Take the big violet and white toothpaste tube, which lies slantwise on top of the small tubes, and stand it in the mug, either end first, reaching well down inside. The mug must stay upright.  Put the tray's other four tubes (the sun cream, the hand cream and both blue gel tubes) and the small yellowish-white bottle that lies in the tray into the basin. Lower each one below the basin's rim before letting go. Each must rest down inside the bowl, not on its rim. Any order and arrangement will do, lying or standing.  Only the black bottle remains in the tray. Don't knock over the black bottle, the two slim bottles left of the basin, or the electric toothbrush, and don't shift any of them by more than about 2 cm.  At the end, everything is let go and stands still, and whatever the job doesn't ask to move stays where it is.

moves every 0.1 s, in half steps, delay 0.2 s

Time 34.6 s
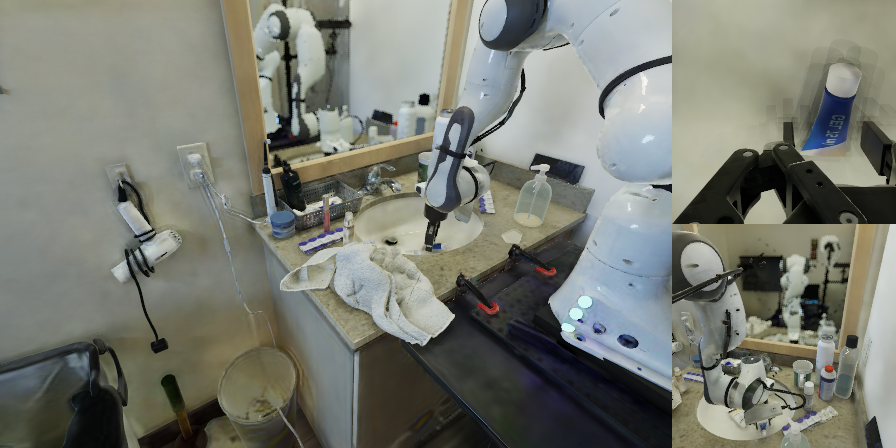C531 R575660475502600507459508409052e590497425

hold
hold
R497456497
R493412495
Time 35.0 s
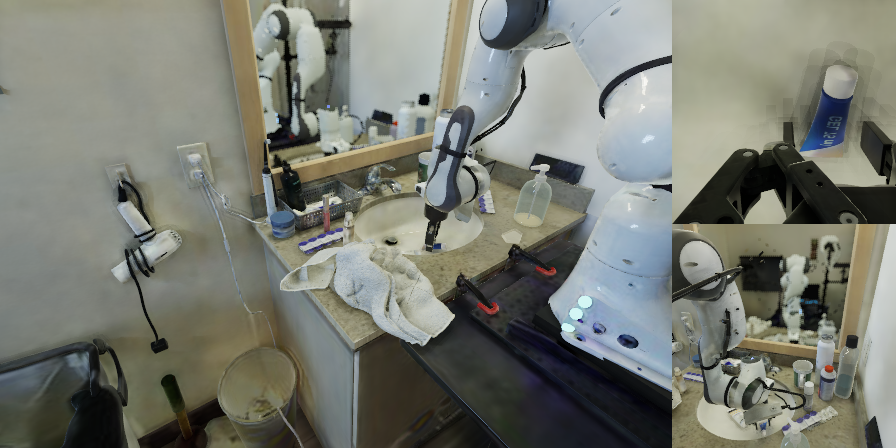C531 R575660474503600507459507409052e590494423

R478376487
R462356477500498503500
R444350466498496504500
R436356460495496504500
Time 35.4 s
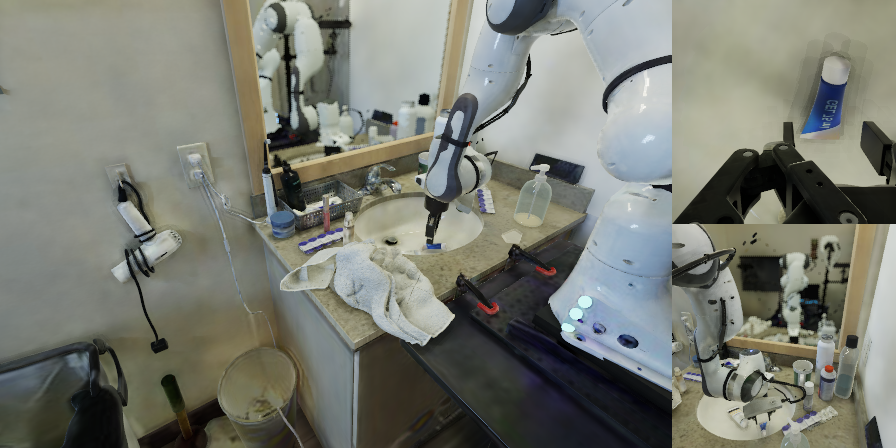C531 R574648475503600508459508409052e592486418

R426366461494494505500
R417374466495492507500
R406386473492490509500
R398396480491488511500
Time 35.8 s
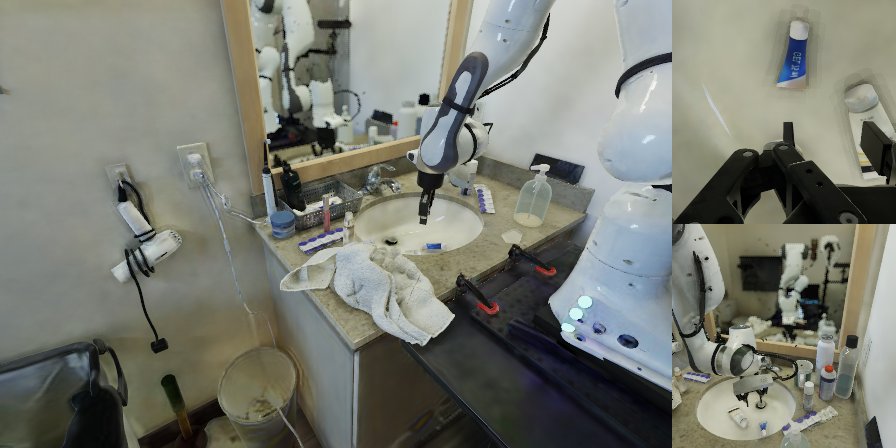C531 R563627470502600506462506408052e594472407

R401416490491486513500
R408432500491484513500
R413446509491484513500
R411460519491484513500
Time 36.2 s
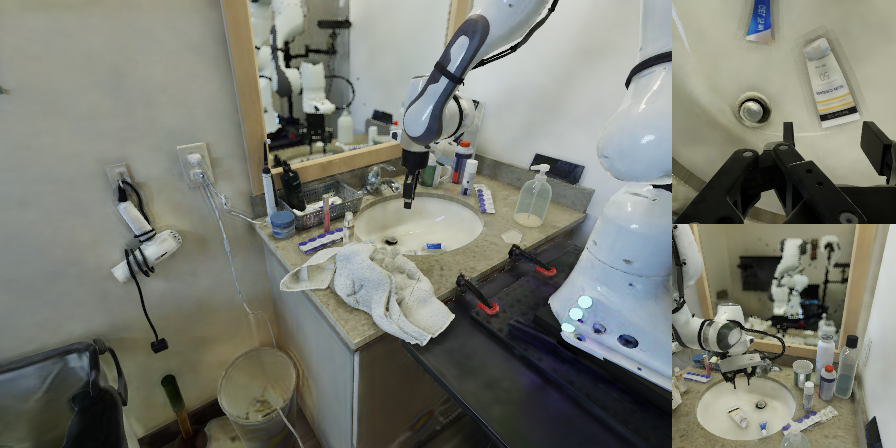C531 R548613465498600502466501406052e595465398

R405466524489482515500
R400470528489482515500
R395480535487482516500
R391492542487482519500
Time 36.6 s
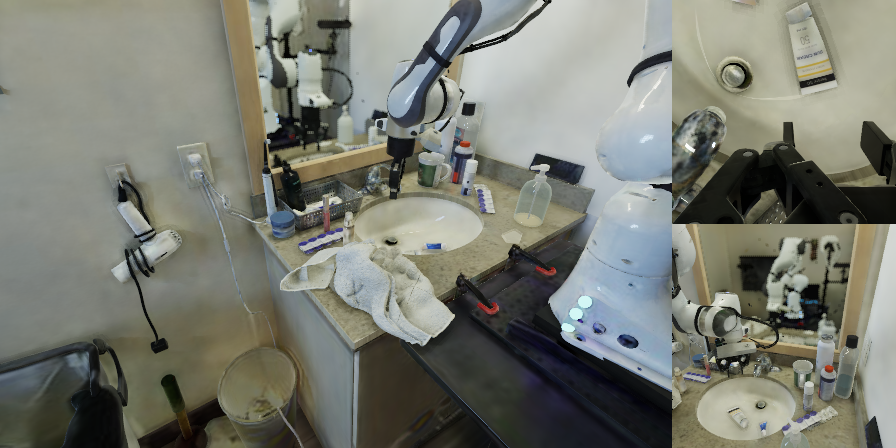C531 R535604465495600497473496404052e594465397

R388502544487480519500
R386514551486480520500
R384520555484482519500
R388524557484482519500
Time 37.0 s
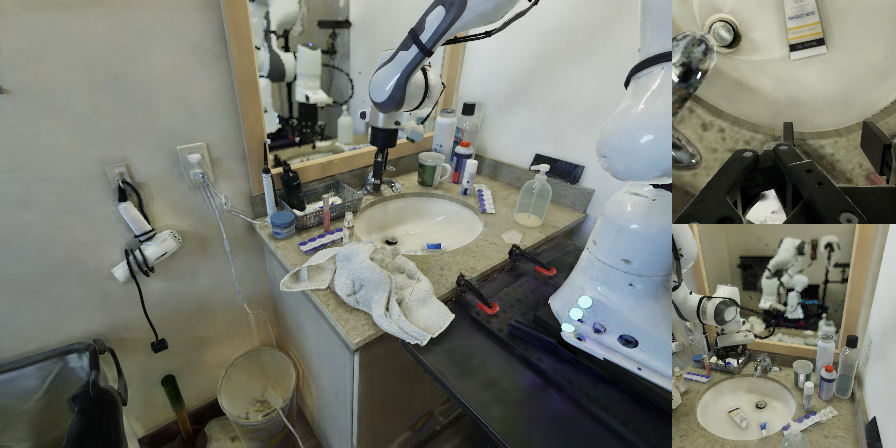C531 R522602468491599492481491402052e591468402

R408524550489486518500
R416524546490488516500
R423522540490488516500
R428516536492490515500
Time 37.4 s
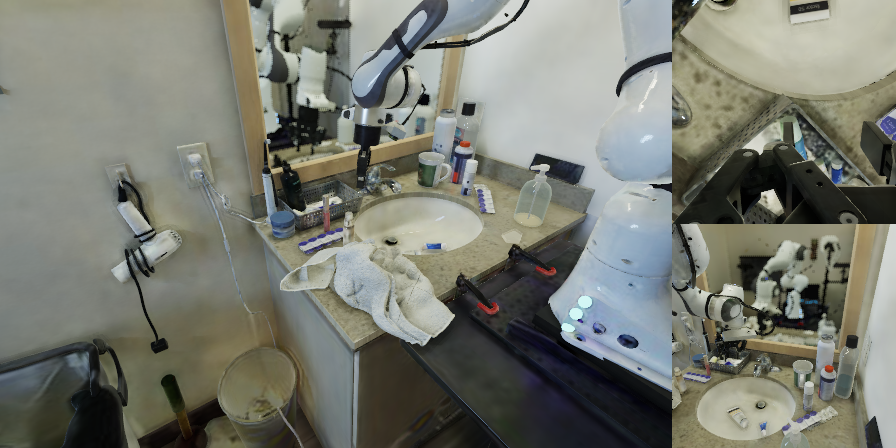C531 R512603473489599487487486402052e588475408

R434514533492490515500
R441514533492492515500
R447514530493492514500
R451514529493492514500
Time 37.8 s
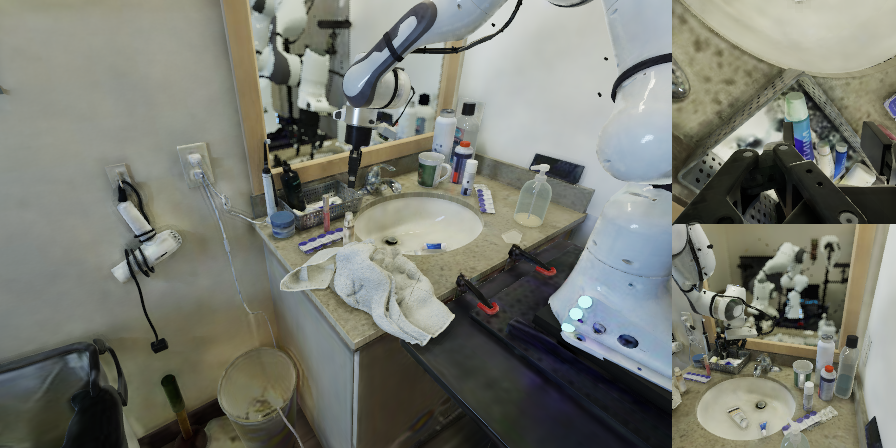C531 R506604475487598485491484402052e586479411

R453514525493492514500
R454514524493494514500
R454514524493494514500
R461514523495494512500
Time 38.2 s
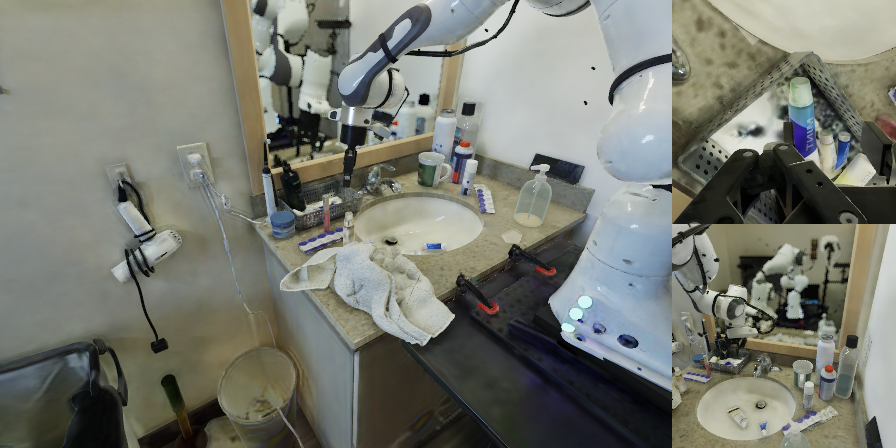C531 R503604477487598484492482402052e585481413

R467512520495496512500
R472512519496496511500
R475510517496496511500
R476510515496496511500
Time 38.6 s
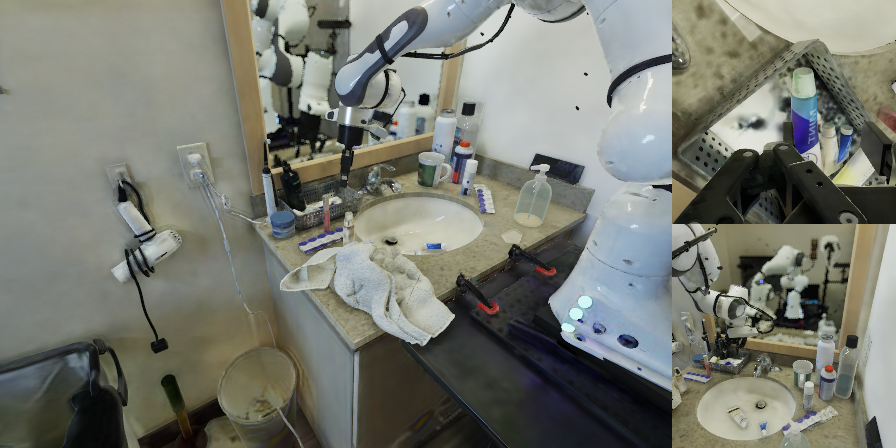C531 R502604477486598483493482402052e584483414

R476510515496496511500
R481510514497498508500
R486508512498498507500
R492504507
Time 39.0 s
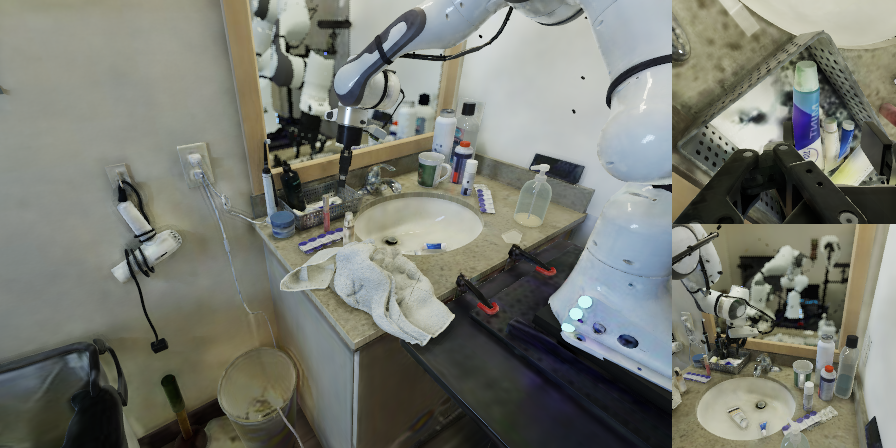C531 R500605478484597482495481402052e584485415

R497500503
hold
R503496500
R503496497
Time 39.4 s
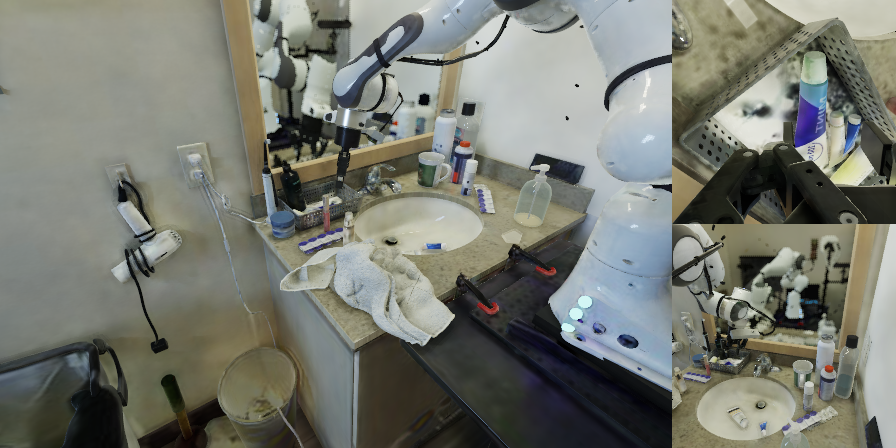C531 R498606480482596481496480402052e584487416

R503498497
R503498497
R505498496
R505498496
R505498496
R505498496
R499528493500500500500
R494552490498502501500
R488566489
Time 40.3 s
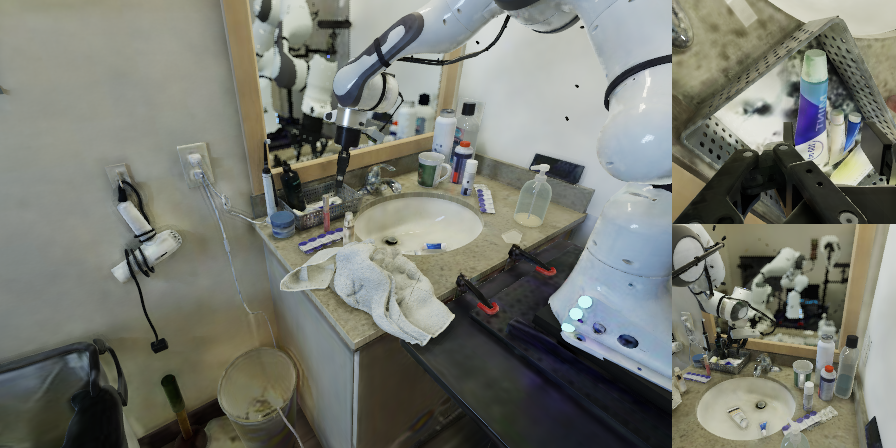C531 R498607479482596480496479402052e584488417

R483572493
R479570497
R479560500
R480546504
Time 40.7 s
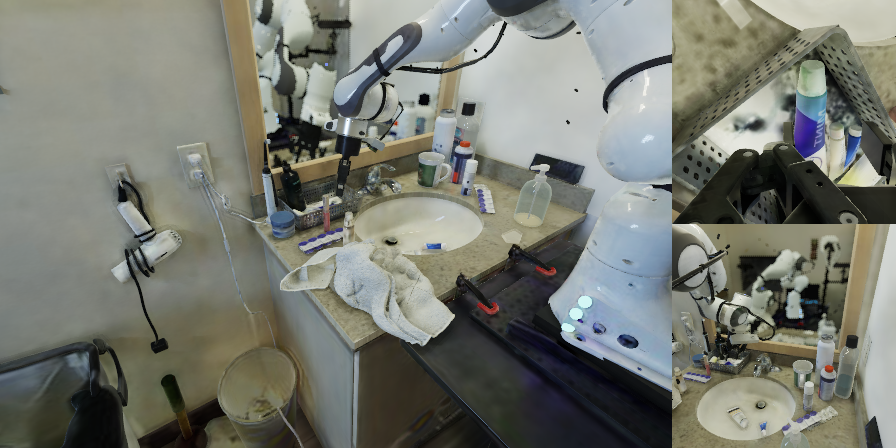C531 R498614477481596479495477403052e583490418

R481538509
R482532510
R482530513
R482532513
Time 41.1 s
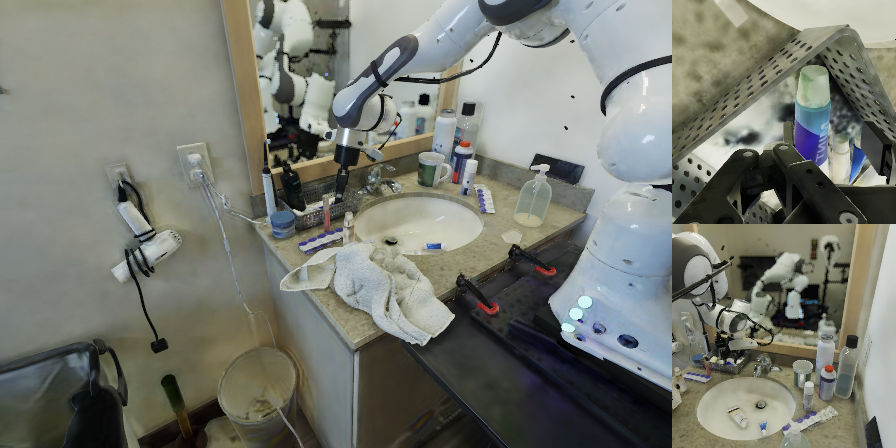C531 R497619475480596478495477403052e582493419

R483534514
R483534514
R485532516
R487526516
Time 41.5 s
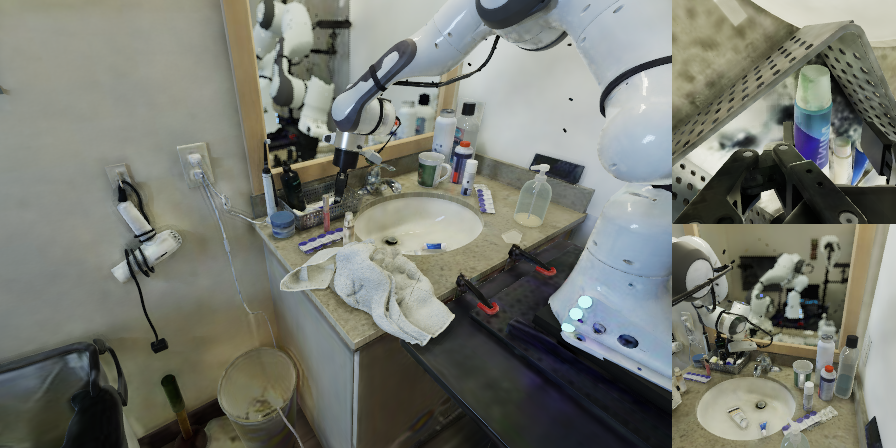C531 R496622474480595478495476403052e582494420

R490520519
R490516519
R490516519
R490516519
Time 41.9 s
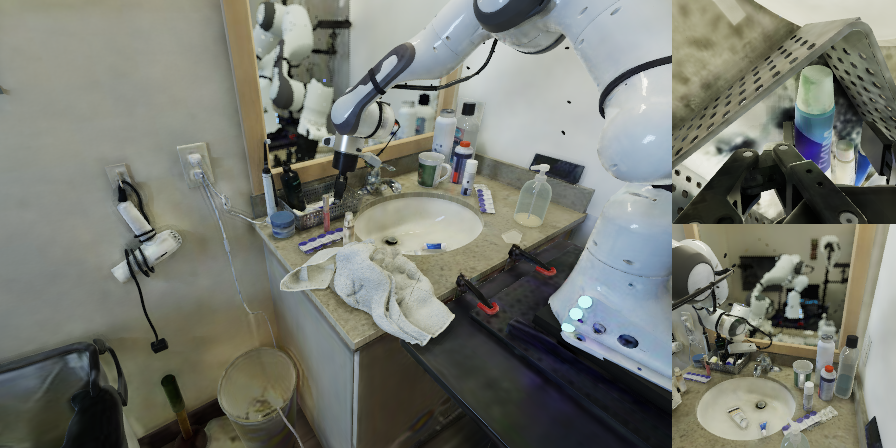C531 R496623474480595478495476403052e581496420

R492516515
R495512510
R498506507
R501502504
